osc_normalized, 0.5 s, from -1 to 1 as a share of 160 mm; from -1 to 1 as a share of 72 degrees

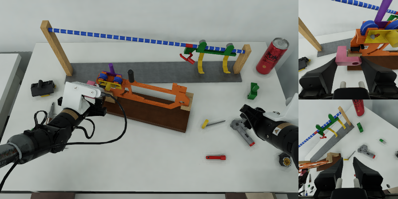R 247 -259 174, 65 10 -75, -42 -77 -47, 26. L 354 183 111, 84 -22 -50, -26 -97 -1, 60. Camera -4 -7 705, 50 2 -87, 1 -100 -1

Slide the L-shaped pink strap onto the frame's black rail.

[0.000, 0.000, 0.000, 0.000, 0.000, 0.000, 0.41, -0.003, -0.014, -0.002, 0.000, 0.000, -0.001, -0.09]
